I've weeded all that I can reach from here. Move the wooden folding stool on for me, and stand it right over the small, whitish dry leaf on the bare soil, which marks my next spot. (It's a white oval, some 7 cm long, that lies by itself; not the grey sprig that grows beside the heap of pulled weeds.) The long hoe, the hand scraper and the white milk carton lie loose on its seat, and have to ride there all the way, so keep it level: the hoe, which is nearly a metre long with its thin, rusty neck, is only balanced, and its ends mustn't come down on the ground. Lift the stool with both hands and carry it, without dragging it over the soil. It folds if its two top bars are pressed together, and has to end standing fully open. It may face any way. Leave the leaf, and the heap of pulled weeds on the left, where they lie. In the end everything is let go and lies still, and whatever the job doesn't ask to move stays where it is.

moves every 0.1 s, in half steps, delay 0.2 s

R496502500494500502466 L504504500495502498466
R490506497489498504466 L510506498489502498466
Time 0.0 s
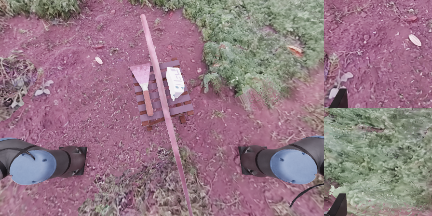C574 R633582326500589546600499503087 L365580324499587550600500503088

R481508496481498505467 L516510498481504494467
R479510495477496507483 L520510497476506494482
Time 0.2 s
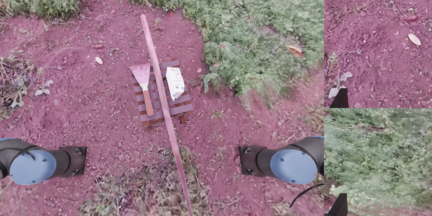C574 R633583325499590544600500503070 L365581324500588547600499502072

R473512495473498508500 L525514497473508491500
R472514494470496511500 L528514496470508490500
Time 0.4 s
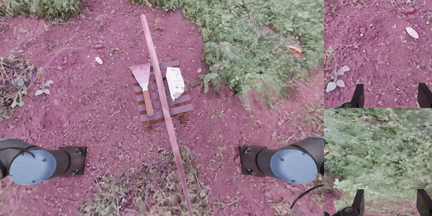C574 R631584325497593537600502504053 L367582324502591541600497501054

R479508495479498508500 L519510499480504493500
R481508494479498508500 L519510499480504493500
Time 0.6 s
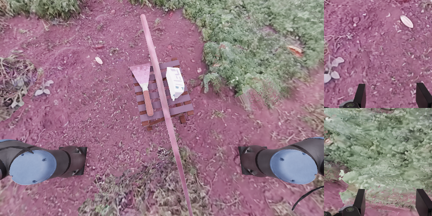C574 R628585324494596528600505504053 L370584323506594532600494498054

R476510494478498509500 L521512498477506491500
R480508497480498510500 L518510497479504491500
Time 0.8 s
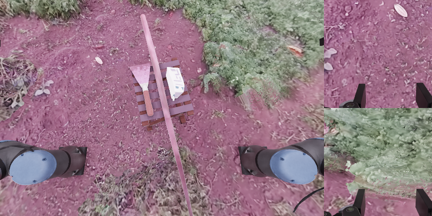C574 R627586324492597523600507505053 L371584323508596527600492498054

R480508497480498510500 L518510497481504490500
R479510495479500512500 L522512496479504489500
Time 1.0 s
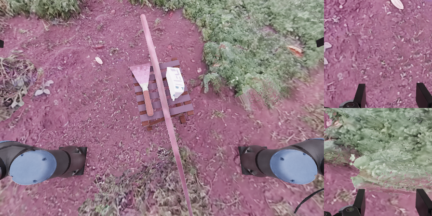C574 R624587323488598514599511505053 L373586323512598518599489496054

R480508497482500509500 L519510499481504490500
R481508496483500511500 L521510498481504488500
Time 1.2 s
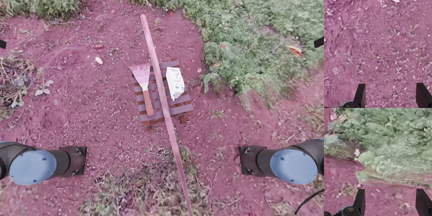C574 R622588323485598509599515504053 L375587322515598513599485496054

R477508496479498512500 L521510498480504486500
R480508497481498512500 L519508499483504489500
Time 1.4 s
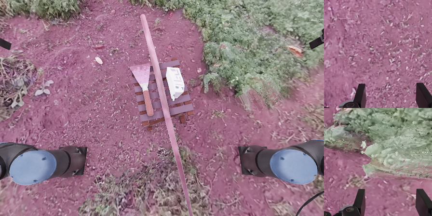C574 R621589322483598505598517504053 L376588322518598508598483496054

R480508497483500511500 L518510497482502487500
R479510495481500512500 L522510496482502486500
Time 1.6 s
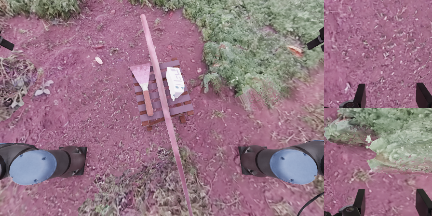C574 R619590322478597496597522503053 L379589322523597500597477496054

R481508496483500511500 L519510499482502487500
R480508497483500513500 L519508499484502487500
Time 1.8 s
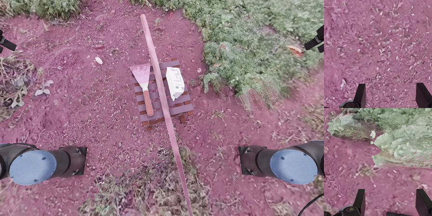C574 R617591321475596491597525501053 L381590321527596494596473497054

R477508496482502515500 L521510498484500485500
R480508497483502513500 L519510499485500484500
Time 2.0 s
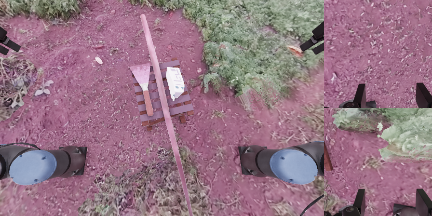C574 R616591321472595487596528500053 L382591321529595490595470498054

R480508497483502513500 L521510498485500484500
R477508496482502515500 L523510498483500483500
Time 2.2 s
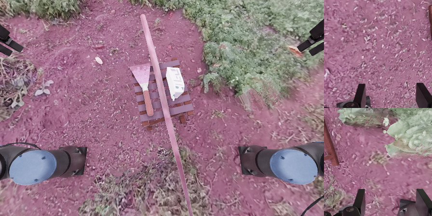C574 R613592320466592480594534497053 L384592321535592485593464500054

R480508497484502515500 L518508497486500486500
R480508497486502514500 L519508499486500486500
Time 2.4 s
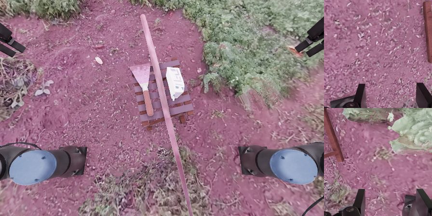C574 R611593320463590476593537495053 L386593321540590480592460501054

R478508498485502516500 L521510498485498482500
R480508497486502514500 L519510499485498484500
